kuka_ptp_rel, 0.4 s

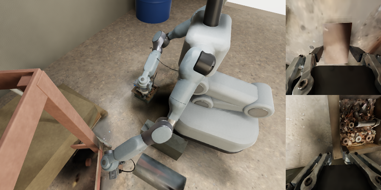R joints -12 90 -75 74 145 10 76, 287 73 83, -2 -16 -99, -25 -96 16, 24. L joints 48 -45 -29 -28 -143 16 -61, 297 637 15, 6 -13 -99, 86 51 -1, 76. Camera 59 737 1158, 21 -53 -82, -93 -36 0

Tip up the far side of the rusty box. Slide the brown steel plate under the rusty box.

R: PTP_REL {A1 -0.06, A2 0.02, A3 0.02, A4 0.14, A5 -0.08, A6 0.18, A7 0.11}
R: GRIP(0.0)
L: PTP_REL {A1 0.37, A2 -0.03, A3 0.05, A4 -0.37, A5 0.03, A6 0.14, A7 0.08}
L: GRIP(35.4)
